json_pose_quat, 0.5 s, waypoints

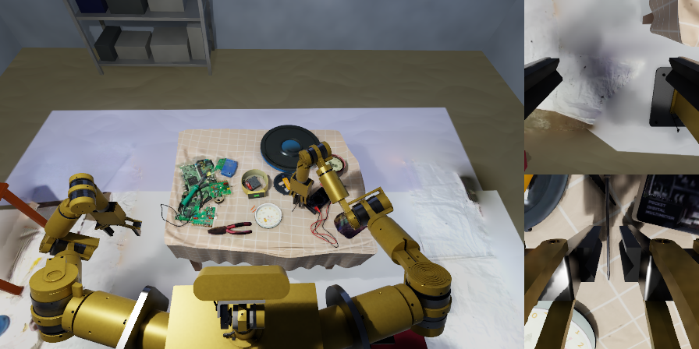R 545 -230 28, 7 -6 -100, -57 -82 1, 17. L 348 482 137, 0 0 -100, 0 -100 0, 91. Camera -143 -17 1248, 57 -3 -82, -2 -100 2
{"right": {"position": [0.545, -0.230, 0.028], "rotation": [0.018, 0.953, -0.298, 0.042], "gripper": 0.017}, "left": {"position": [0.348, 0.482, 0.137], "rotation": [0.000, -1.000, 0.002, 0.002], "gripper": 0.091}}

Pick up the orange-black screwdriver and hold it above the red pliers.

{"right": {"position": [0.546, -0.229, 0.024], "rotation": [0.018, 0.953, -0.299, 0.043]}, "left": {"rotation": [0.000, -1.000, 0.001, 0.002]}}
